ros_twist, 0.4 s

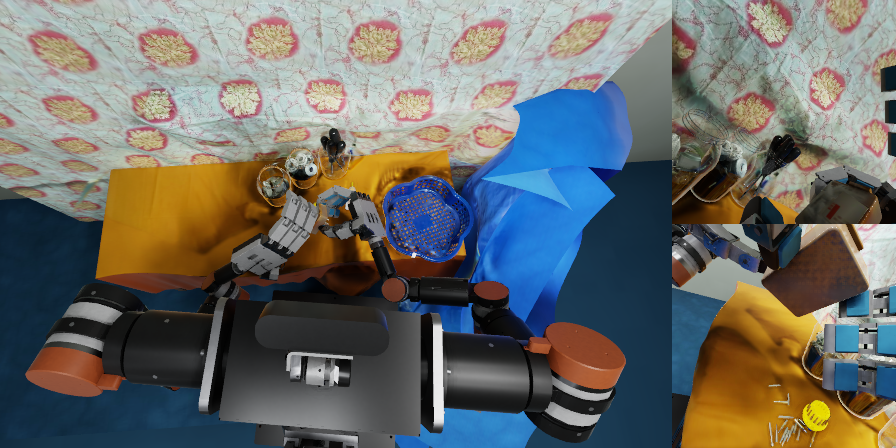R 372 45 230, -23 83 -50, -92 -2 40, 41, tips -99 -59 140, -111 -129 142, -72 -125 131, -45 -140 127. L 346 148 265, 95 0 -32, 30 -32 90, 117, tips -103 43 145, -142 182 139, -111 196 138, -79 208 137. Camera 36 -15 1238, 31 2 -95, 7 -100 0

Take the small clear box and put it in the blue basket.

right_twist: {linear: {x: 0.001, y: -0.011, z: -0.001}, angular: {x: 0.00, y: 0.00, z: 0.00}}
right_gripper: {position: 0.039}
right_thumb: {thumb_x: 0.000, thumb_y: 0.000, thumb_z: 0.000}
right_index: {index_x: 0.000, index_y: 0.000, index_z: 0.000}
right_middle: {middle_x: 0.000, middle_y: 0.000, middle_z: 0.000}
right_ring: {ring_x: 0.000, ring_y: 0.000, ring_z: 0.000}
left_twist: {linear: {x: -0.002, y: 0.009, z: 0.008}, angular: {x: 0.00, y: 0.00, z: 0.00}}
left_gripper: {position: 0.119}
left_thumb: {thumb_x: 0.000, thumb_y: 0.000, thumb_z: 0.000}
left_index: {index_x: 0.000, index_y: 0.000, index_z: 0.000}
left_middle: {middle_x: 0.000, middle_y: 0.000, middle_z: 0.000}
left_ring: {ring_x: 0.000, ring_y: 0.000, ring_z: 0.000}
